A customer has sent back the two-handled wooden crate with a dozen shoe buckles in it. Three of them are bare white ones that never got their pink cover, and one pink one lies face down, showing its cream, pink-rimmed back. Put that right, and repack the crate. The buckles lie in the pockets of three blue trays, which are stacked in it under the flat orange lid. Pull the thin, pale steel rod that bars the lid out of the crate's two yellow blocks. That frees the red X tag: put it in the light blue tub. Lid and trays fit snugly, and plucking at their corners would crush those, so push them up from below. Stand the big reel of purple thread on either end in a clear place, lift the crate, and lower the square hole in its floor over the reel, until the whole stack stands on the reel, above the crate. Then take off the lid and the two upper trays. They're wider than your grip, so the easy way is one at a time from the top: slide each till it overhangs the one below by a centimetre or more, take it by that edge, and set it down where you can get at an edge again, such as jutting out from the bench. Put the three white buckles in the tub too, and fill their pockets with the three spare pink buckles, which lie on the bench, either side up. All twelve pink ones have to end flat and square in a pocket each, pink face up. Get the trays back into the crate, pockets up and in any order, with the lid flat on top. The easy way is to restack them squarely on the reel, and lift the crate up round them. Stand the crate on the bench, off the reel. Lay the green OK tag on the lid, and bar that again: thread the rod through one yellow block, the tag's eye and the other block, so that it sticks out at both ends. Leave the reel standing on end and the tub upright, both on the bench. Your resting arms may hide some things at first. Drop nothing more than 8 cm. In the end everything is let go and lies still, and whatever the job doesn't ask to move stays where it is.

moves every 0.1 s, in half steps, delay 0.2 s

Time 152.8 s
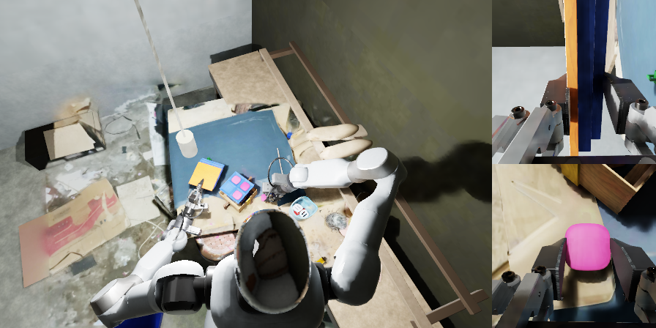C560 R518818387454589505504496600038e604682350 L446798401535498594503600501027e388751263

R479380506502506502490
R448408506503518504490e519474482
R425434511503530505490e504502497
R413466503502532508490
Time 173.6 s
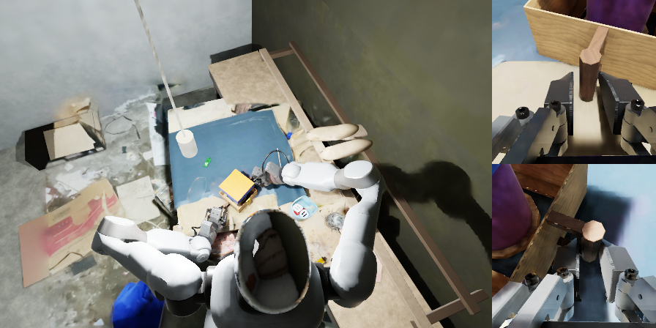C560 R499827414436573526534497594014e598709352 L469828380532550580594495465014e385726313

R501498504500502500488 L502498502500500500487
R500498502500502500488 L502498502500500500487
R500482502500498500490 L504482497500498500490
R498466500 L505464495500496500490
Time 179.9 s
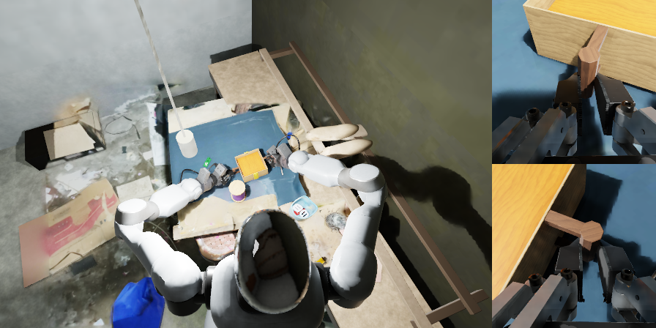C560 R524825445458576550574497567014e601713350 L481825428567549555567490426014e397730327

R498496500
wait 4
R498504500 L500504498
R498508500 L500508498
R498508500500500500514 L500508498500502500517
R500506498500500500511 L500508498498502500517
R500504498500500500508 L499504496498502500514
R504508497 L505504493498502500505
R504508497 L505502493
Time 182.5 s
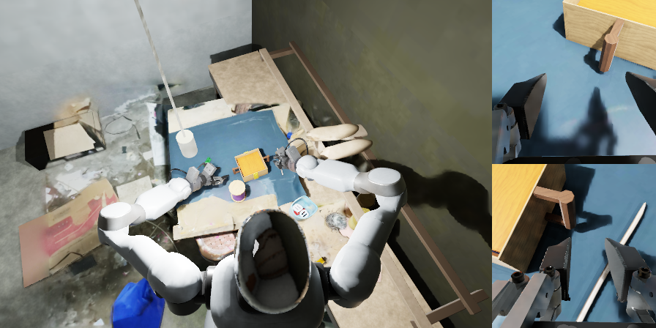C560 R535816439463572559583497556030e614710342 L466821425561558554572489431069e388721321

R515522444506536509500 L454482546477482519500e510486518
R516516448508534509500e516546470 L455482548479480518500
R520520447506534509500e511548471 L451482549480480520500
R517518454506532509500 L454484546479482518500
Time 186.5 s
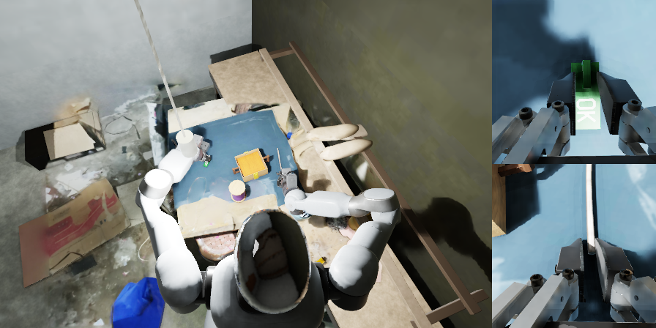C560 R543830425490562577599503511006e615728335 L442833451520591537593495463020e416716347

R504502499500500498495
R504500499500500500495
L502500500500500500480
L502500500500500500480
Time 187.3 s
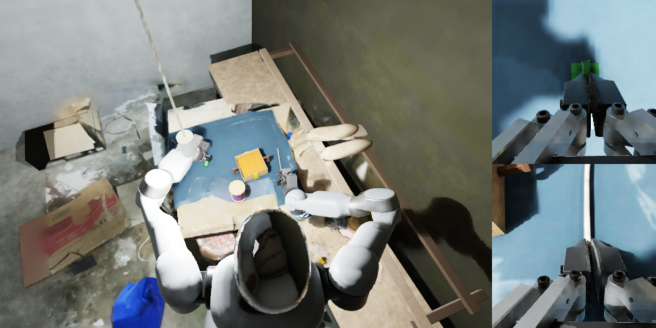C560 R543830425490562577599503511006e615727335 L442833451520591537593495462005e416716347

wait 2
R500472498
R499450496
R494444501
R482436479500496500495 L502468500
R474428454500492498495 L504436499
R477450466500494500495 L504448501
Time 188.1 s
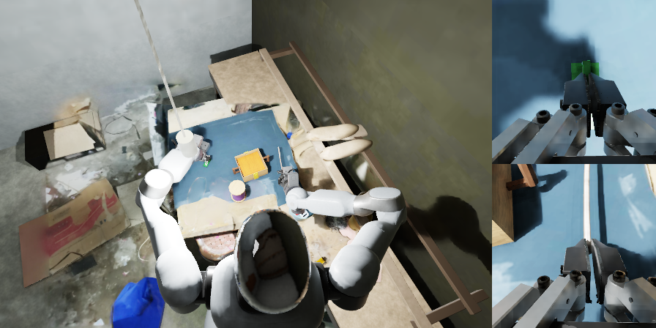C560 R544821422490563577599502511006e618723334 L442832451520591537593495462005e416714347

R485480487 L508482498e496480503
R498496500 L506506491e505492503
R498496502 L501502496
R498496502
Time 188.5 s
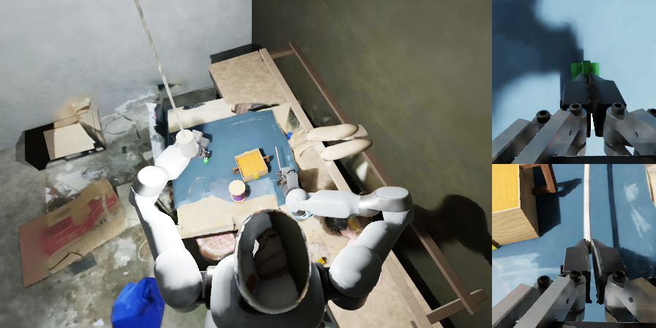C560 R541815418488563576599502514006e621720333 L443825451520591537593495463005e413709347

R498496502
R498498502
R499498504
R498498502
R498498502
hold
R498498502
R498498502
R487484478500496498495 L514476497500508500496
R478470453499492496495 L529454492500514500496
R472466442500492498495 L535444493502514498496
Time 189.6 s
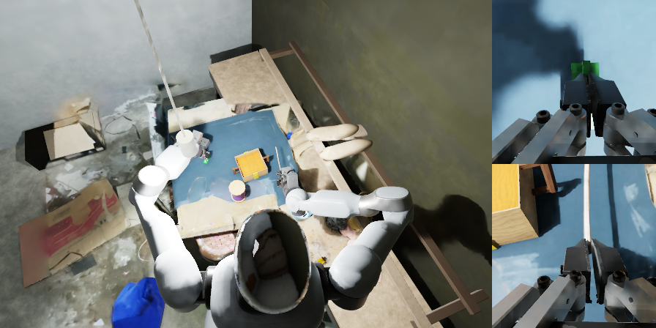C560 R541814417489564576599501514006e621720333 L444824450521591537592495461005e413707347

R471478438500492498495 L546454487502518498496
R468486433500490498495 L555462481500522498496
R470490433498490498495 L558462482500522498496e509456506
R472496430497490496495 L558466484502522498496e514460509
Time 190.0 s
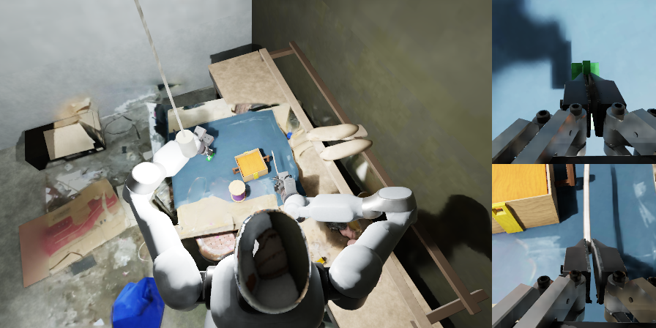C560 R535809405485563576598499520006e623718332 L453814448526590535586494450005e411700347

R471500428499490496495 L562474481502526498496
R470504431498490498495 L560482482500524498496
R467510429498490498495 L560488482500524500496
R469510429497490496495 L564492485502524498496
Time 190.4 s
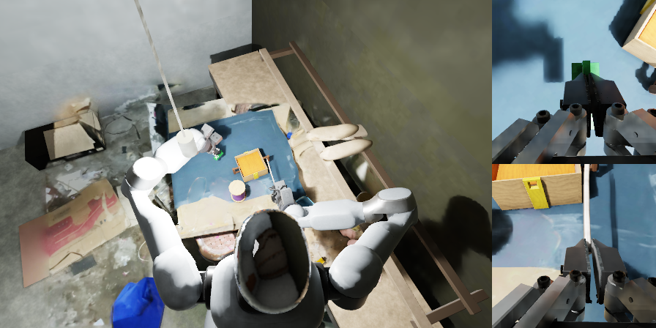C560 R530808393482564574597497526006e622719332 L465808445533589530577493436005e414695348

R469514429495492497495 L562496483502522498496
R475534446498494498495e487536495 L560500482502524498496
R479558457500494500495e484546493 L563500481500528498496
R491562467 L556500485500522498496
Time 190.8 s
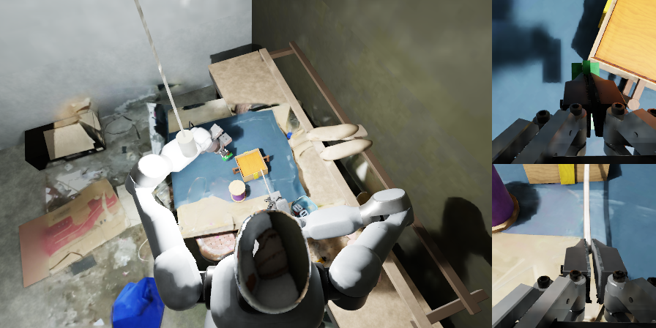C560 R524812380479565573595495532006e620724332 L479807441540588524563493422005e418693350

R496534482 L555500489502522500496
R499512494 L554502485502524500496
L556502485502522498496
L527504492500510498496
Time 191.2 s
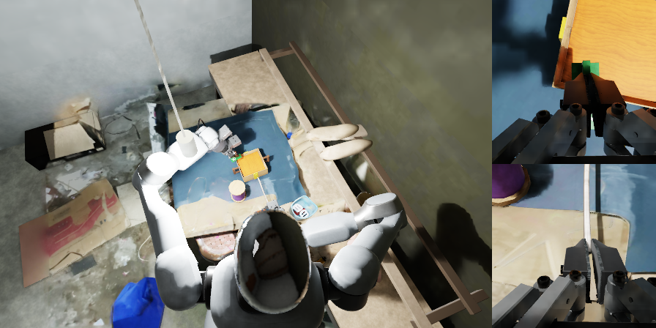C560 R523818377479566572594495533006e618729331 L490806438545588519550493414005e423693352

L517504494500508500496
L522502496500510500496
L529502492500512500496
L522502496500508500496e504514501
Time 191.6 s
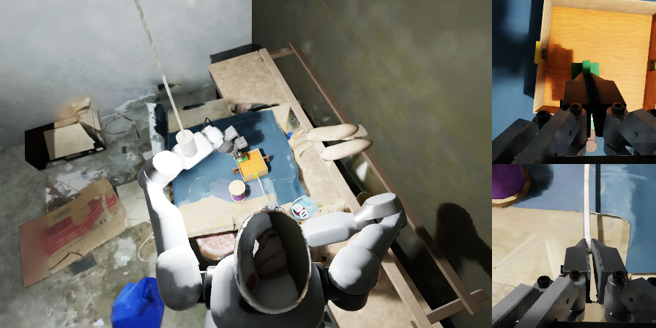C560 R523818377479565573594495533006e618729331 L496807437547587515543492410005e426694354

L514502497500506500496e500516500
L516500497500506498496
L514500497
L516500497502506500496
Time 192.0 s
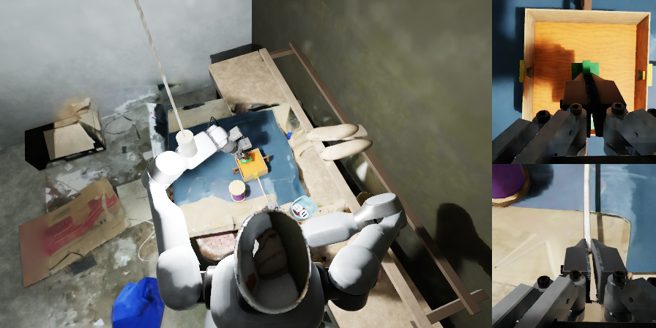C560 R523818377479565572594495533006e618729331 L500807435548587512538492408005e428696354

L518500496502506498496
L511500496
L504502499
hold
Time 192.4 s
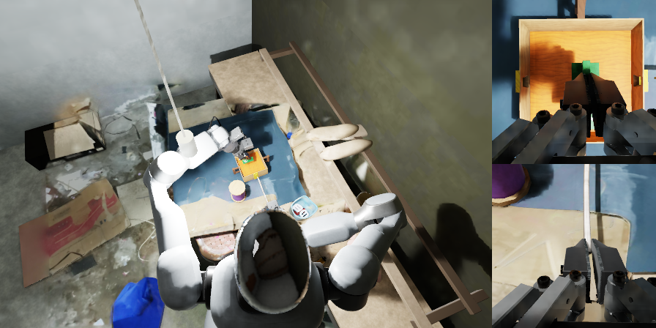C560 R523818377479565572594495533006e618729331 L502807435549587512535493407005e429696355

hold
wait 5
L500518500
L498532500502500502496
L496536499
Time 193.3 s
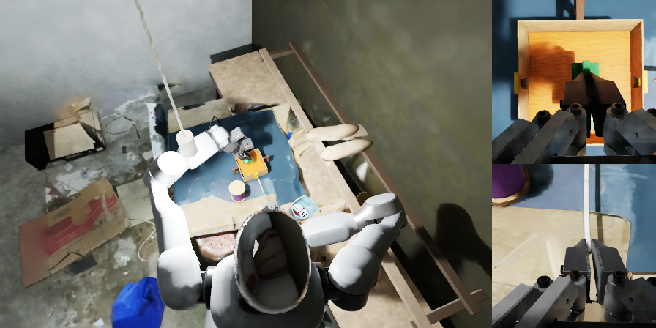C560 R523818377479565572594495533006e618729331 L503808435549586512535493406005e429697355

L496528499
L494524501502500500496e495526497
L494522501e493526495
L496518503
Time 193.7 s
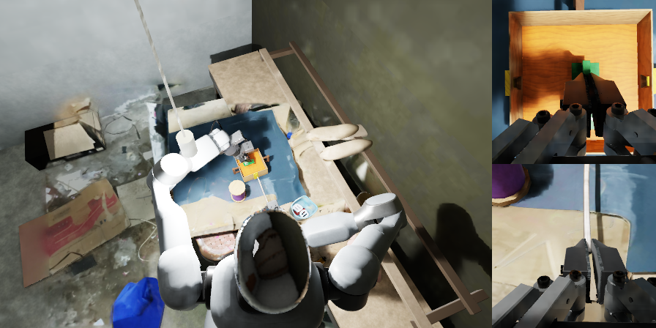C560 R523818377479565572594495533006e618729331 L503814435549586512534494406005e430702355

L497510505
L496510503
L500512500
L500516500
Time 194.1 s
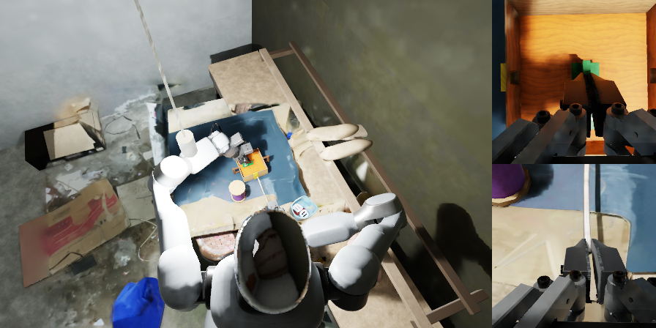C560 R523818377479565572594495533006e618729331 L502817435549586513535494406005e430704355

L498510502502500500514
L498504500502500500512e493508497
L498500500500500502509
hold
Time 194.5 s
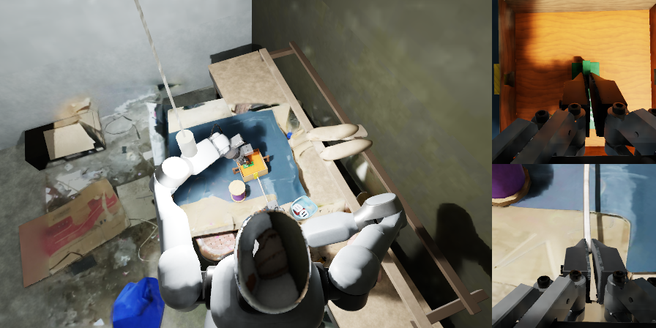C560 R523818377479565572594495533006e618729331 L502818435549586514534495406014e430706355

hold
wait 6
L498462498
L495426497
L490404490503502495540
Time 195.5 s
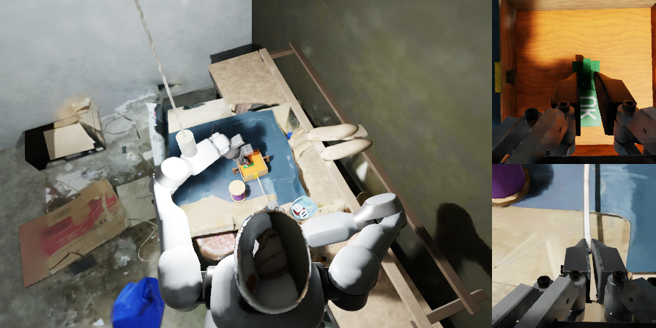C560 R523818377479565572594495533006e618729331 L502817434548587513534495406015e428704354

L485408477502504491540e434454475
L479418466502506491540e428462468
L480420463502506491540
L482416463503506493540
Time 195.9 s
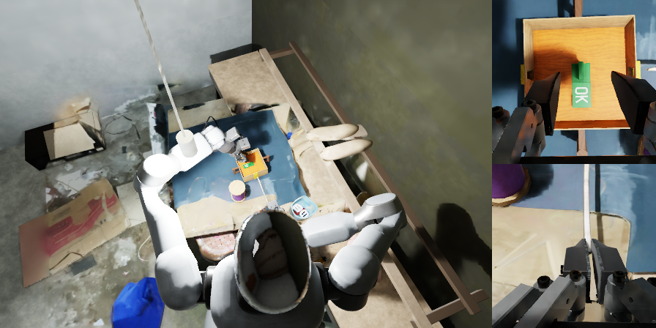C560 R523818377479565572594495533006e618729331 L497797431552584514532496405062e416693349

L480416463503506493530
L491448475503506495515e462484473
L498484490e484504489
L505504493
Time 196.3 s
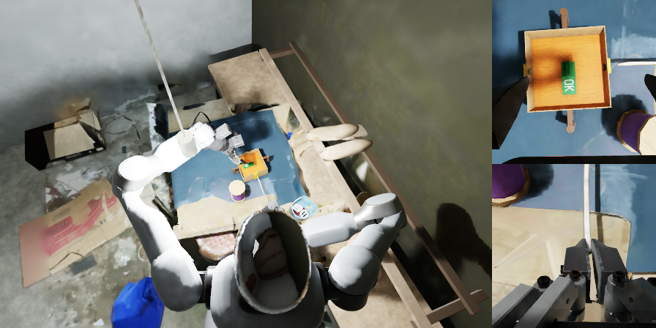C560 R523818377479565572594495533006e618729331 L493783427555582514529497404098e408687344

L501504496
hold
hold
hold
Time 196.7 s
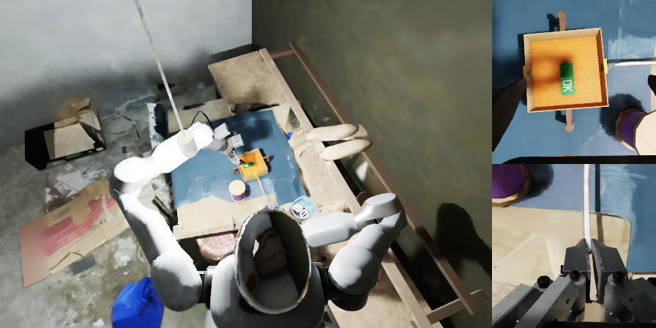C560 R523818377479565573594495533006e618729332 L494784426556582513528496404098e406688343

hold
R496498509502498500495
R491498518
R495498515
R498498511
R497498513
R494498520
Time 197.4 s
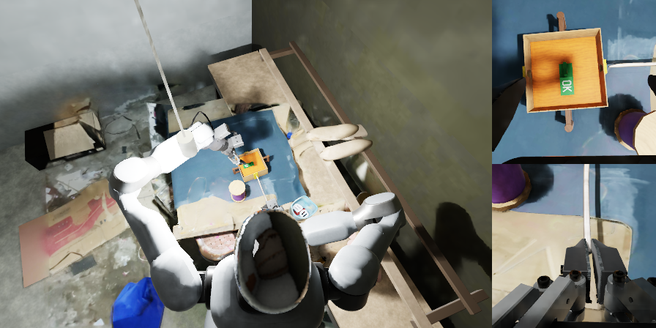C560 R522818379478565573594495533006e617729332 L494784426556582513528496404098e406688343

R491496526
R491498526
R490498533
R491498535
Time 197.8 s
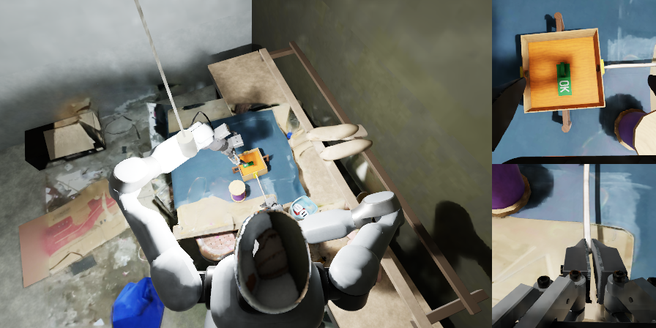C560 R520819382478565572594495533006e616729333 L494784426556582513528496404098e406688343

R491496535
R494496522
R495496517
R495496517
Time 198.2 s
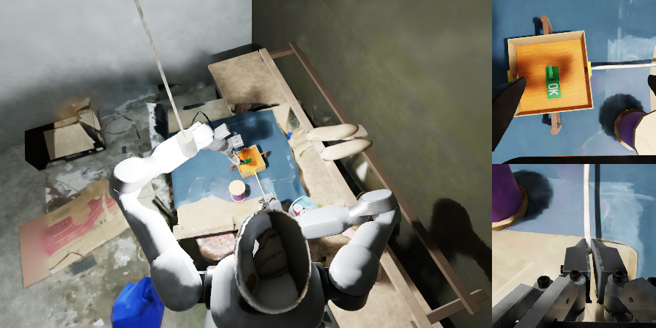C560 R519819387478565573594495533006e614728335 L494784426556582513528496404098e406688343

R494496520
R496498519
R496498519
R495498517
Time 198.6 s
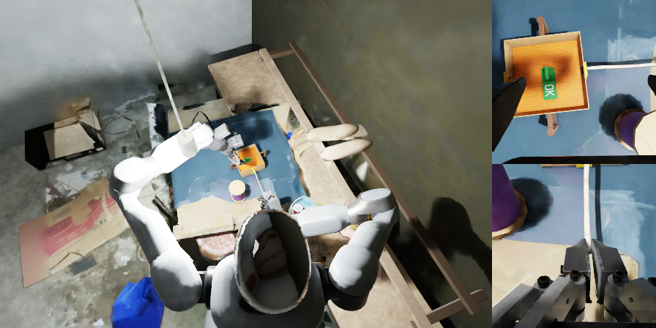C560 R518819390478565573594495533006e613728336 L494784426556582513528496404098e406688343

R496498511
R499498506
R501498504
R500496502
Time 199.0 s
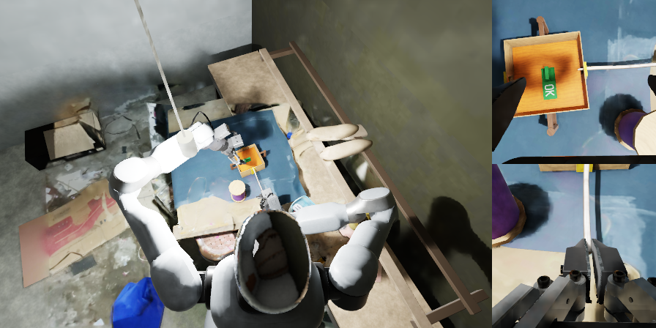C560 R517819392478565573594494533006e613728336 L494784426556582513528496404098e406688343

R500496502
R501498504
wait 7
R504500497500496500495
R507500494500492500495
R509500496
R505502495
hold
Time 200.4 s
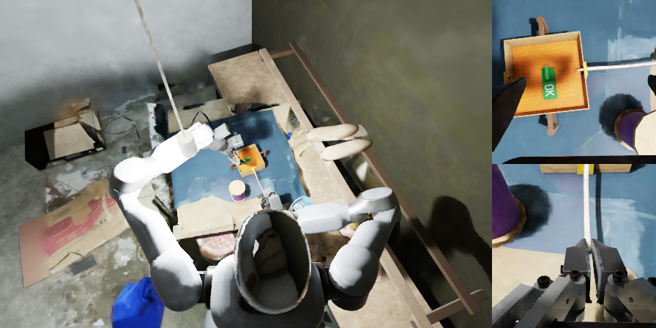C560 R518818392476565572593494536006e614727336 L494784426556582513528496404098e406688343

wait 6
R498500502
R497500505
R494500511
R493500516
R493498516
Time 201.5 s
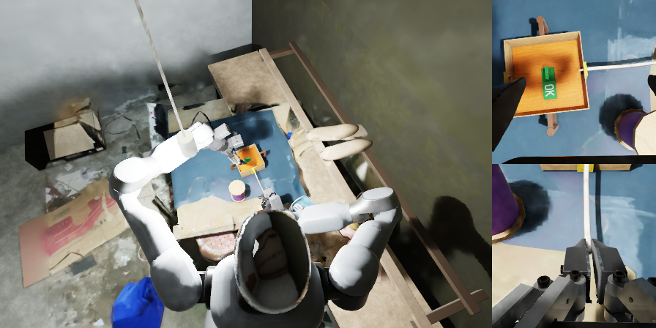C560 R518819392476565572593494537006e614726336 L494784426556582513528496404098e406688343

R493498516
R493498518
R493498518
R496498511
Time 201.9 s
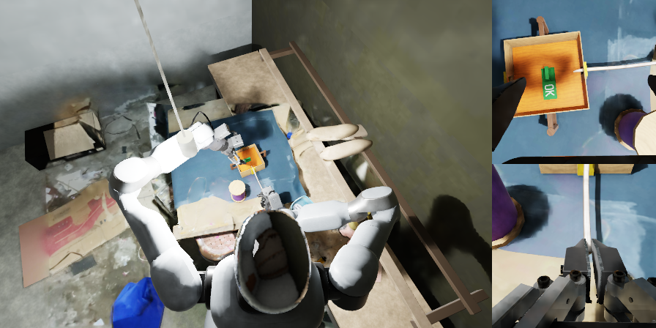C560 R517819395475565572593494537006e614726337 L494784426556582513528496404098e406688343

R495496505
R496496503
R496498503
R496498503
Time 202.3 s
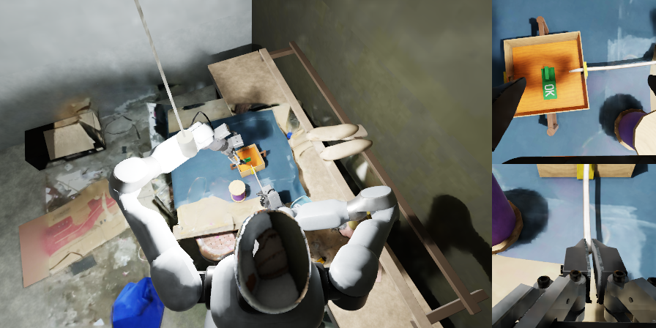C560 R516819396476565572593494537006e613726337 L494784426556582513528496404098e406688343

R496498503
R498498502
R498498502
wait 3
R495498513
R491500524
R490498533
R490500533
R489500535502498500495
R487500537
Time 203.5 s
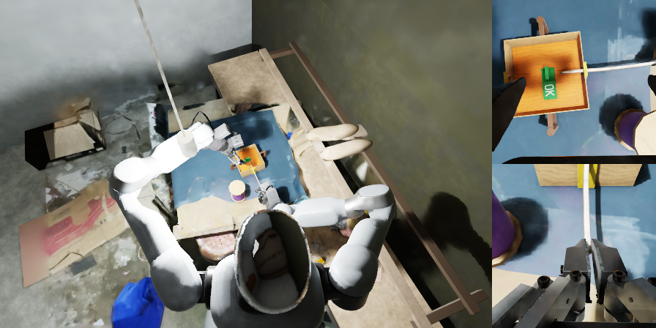C560 R514819401476565572593495537006e611726339 L494784426556582513528496404098e406688343

R490500539
R488498539
R493498526
R495500524
